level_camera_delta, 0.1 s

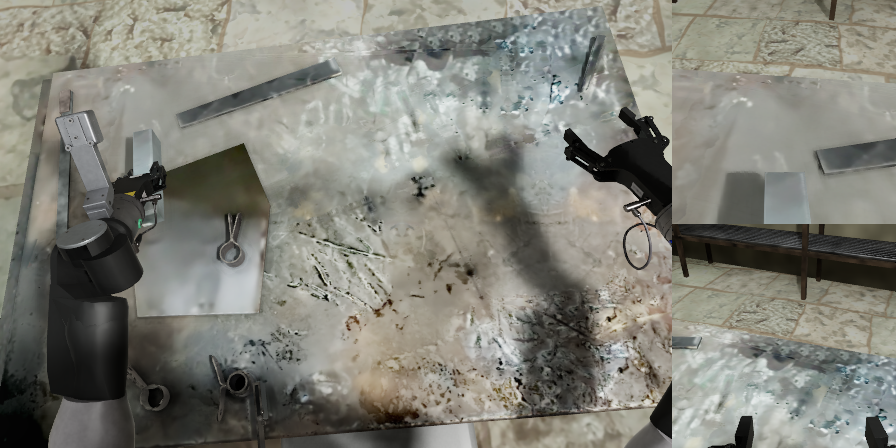R 288 585 353, -34 26 90, 94 1 35, 70. L -381 734 397, -17 62 77, 98 -1 21, 34. Camera 820, -8 93 37, 100 8 0

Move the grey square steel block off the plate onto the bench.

L475500544500512501466
